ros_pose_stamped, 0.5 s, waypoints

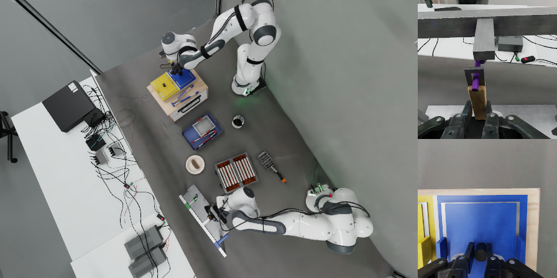R 398 -730 269, -5 0 -100, -99 -13 5, 17. L 694 187 212, 75 14 -65, 17 -98 -1, 18. Camera 563 -58 1479, -8 -15 -99, -86 50 0
right_pose: {position: {x: 0.3982, y: -0.7302, z: 0.2689}, orientation: {x: 0.753, y: -0.658, z: -0.016, w: 0.016}}
right_gripper: {position: 0.0174}
left_pose: {position: {x: 0.6940, y: 0.1869, z: 0.2119}, orientation: {x: -0.905, y: -0.077, z: -0.416, w: 0.042}}
left_gripper: {position: 0.0180}

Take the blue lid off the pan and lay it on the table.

right_pose: {position: {x: 0.3979, y: -0.7265, z: 0.2649}, orientation: {x: 0.756, y: -0.655, z: -0.012, w: 0.015}}
right_gripper: {position: 0.0000}
left_pose: {position: {x: 0.7073, y: 0.1775, z: 0.2104}, orientation: {x: -0.905, y: -0.069, z: -0.419, w: 0.036}}
left_gripper: {position: 0.0002}
